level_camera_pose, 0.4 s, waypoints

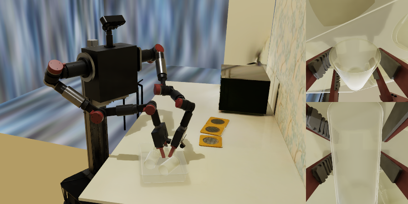R 70 858 1506, 26 96 -7, -29 1 -96, 70. L 107 856 1496, -36 93 -8, -27 -19 -95, 70. Base. Head 0 48. Camera 890, 0 34 94, 100 0 0
R517714626526596493471501404070 L527714624464593492473481405070 B500500500 E500500

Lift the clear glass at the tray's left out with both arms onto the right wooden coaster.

R518714627526596493472501404063 L527714624464593492473481405063
